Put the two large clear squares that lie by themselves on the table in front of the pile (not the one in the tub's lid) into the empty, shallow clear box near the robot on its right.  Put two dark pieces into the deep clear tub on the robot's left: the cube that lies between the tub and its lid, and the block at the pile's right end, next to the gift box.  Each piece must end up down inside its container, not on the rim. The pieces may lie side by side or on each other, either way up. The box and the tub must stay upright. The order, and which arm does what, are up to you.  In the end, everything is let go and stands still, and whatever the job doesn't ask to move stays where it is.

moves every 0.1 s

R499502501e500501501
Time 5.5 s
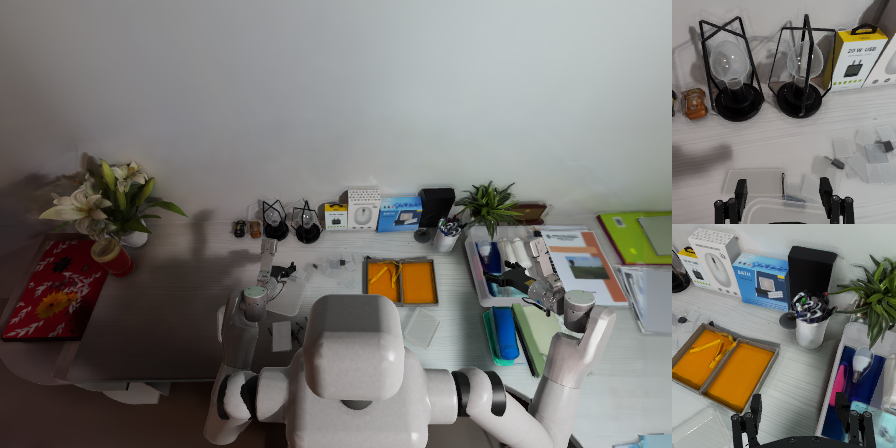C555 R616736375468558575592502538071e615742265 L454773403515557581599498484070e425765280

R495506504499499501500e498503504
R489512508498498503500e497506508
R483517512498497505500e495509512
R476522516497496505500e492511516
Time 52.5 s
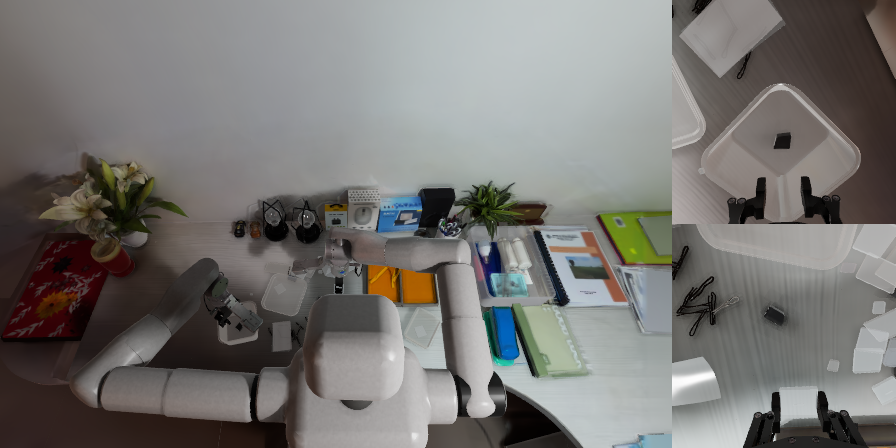C555 R502789385499600500508500600034e566688355 L416783359500600500444500417034e380697292

hold
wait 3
R504500500e503499500
R518501503501500498490e513498500
R539502506501501497490e527496499
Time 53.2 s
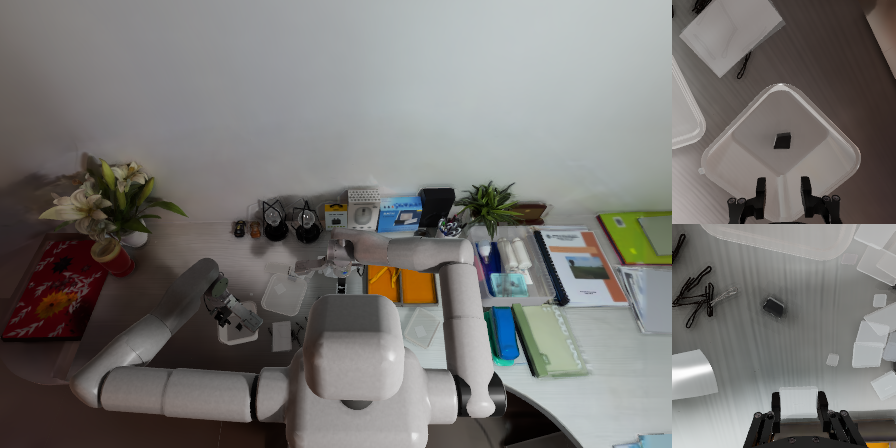C555 R504789385500600501507499600034e568688355 L416783359500600500444500417034e380697292

R558503505501501496490e541494496
R572503502501501496490e553493492
R579503494500502496490e560493486
R582502486499503497490e565493479
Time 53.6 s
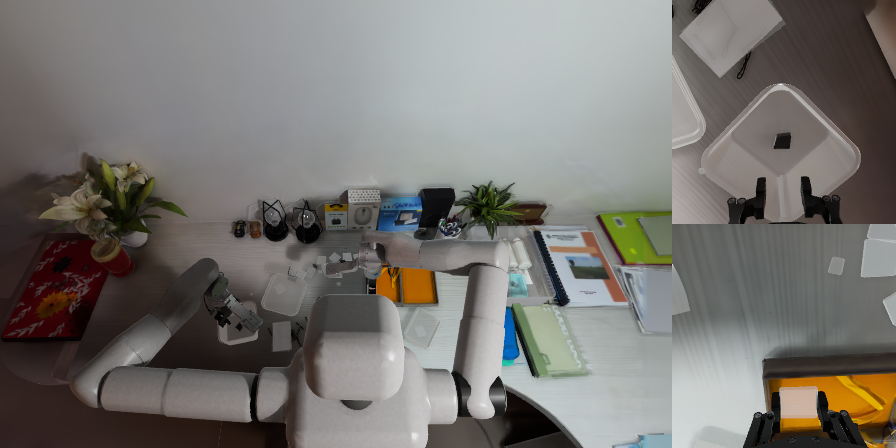C555 R530791385506600503507497600034e586685352 L416783359500600500444500417034e380697292

R579501476499502498490e567494471
R573500467498502500490e566496464
R562500459498502502490e561498458
R551499457498502503490e555500455
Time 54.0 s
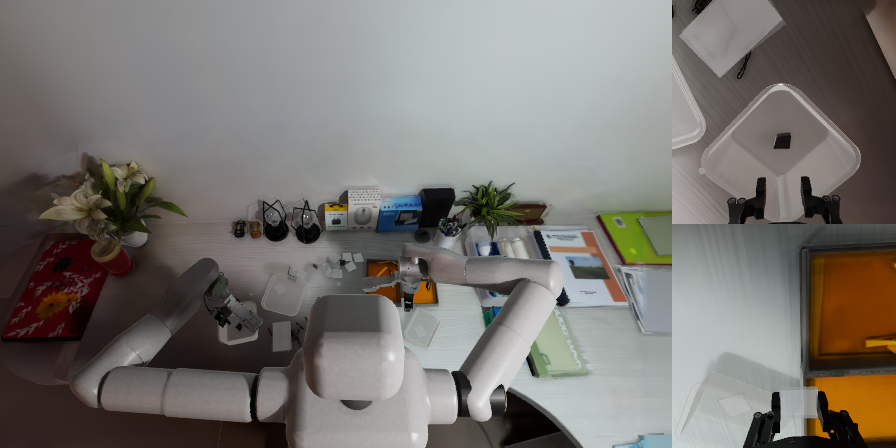C555 R561791370507600501508499600034e613684336 L416783359500600500444500417034e380697292

R538498456499502504490e546502454
R526497459499502504490e538503456
R516496466499501504490e529504462
R509497474500501504490e520504469
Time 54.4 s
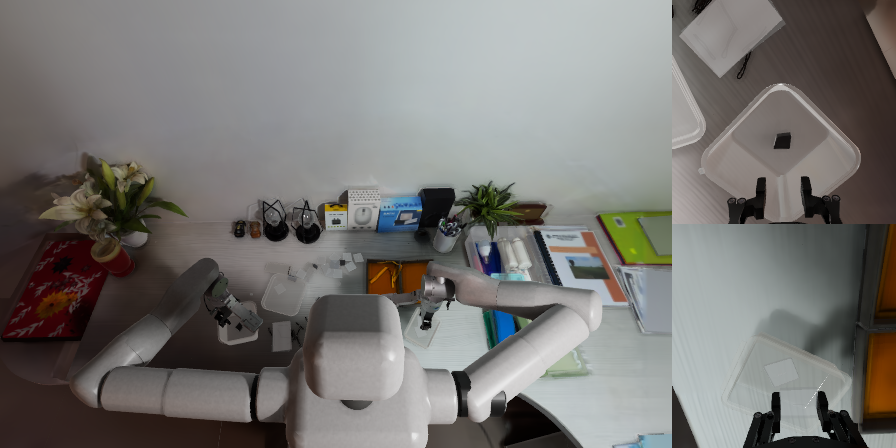C555 R570790354502600500509500600034e627685320 L416783359500600500444500417034e380697292

R504498484500501503490e512502480
R502499494e505501491
hold
hold
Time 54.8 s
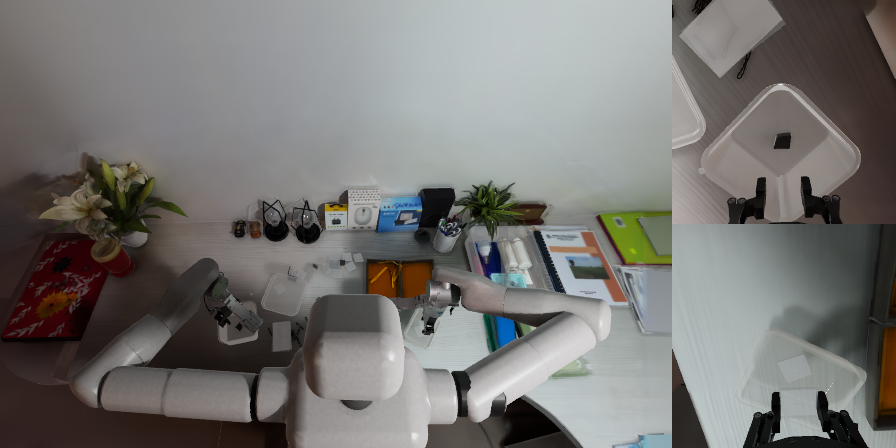C555 R571790351500600500509500600034e629685316 L416783359500600500444500417034e380697292

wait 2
L502500502e500499502
L508500508e501496511
L517500516500501499500e503493524
L526499522e507489536
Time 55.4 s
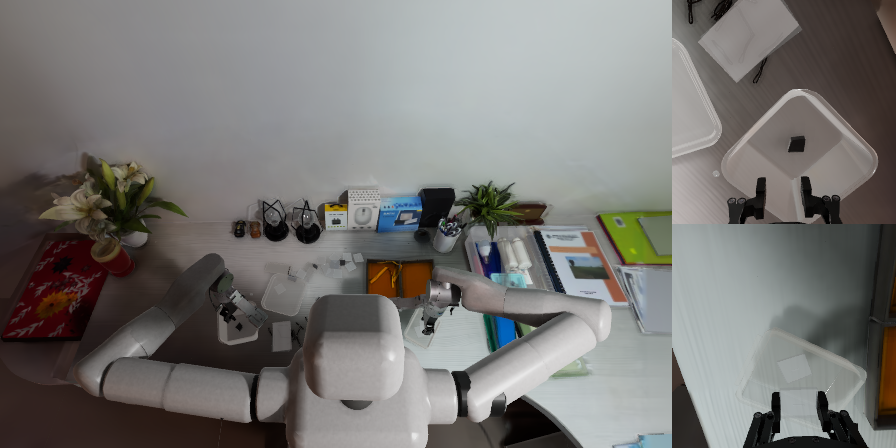C555 R571790351500600500510500600034e629685316 L421783363501600500443500417034e381694299

L535500527e512487545
L543501530500501500500e518486553
L551503530e525487557
L557505528e532488558
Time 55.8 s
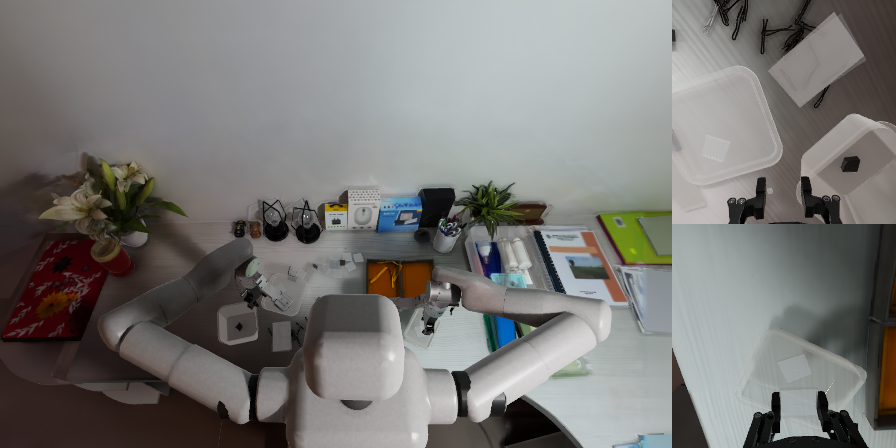C555 R571790351500600500510500600034e629685316 L440784375502600500444501417034e390689320

L562506524e538490557
L564507520e543492553
L564509514e546494548
L561509508e547497541
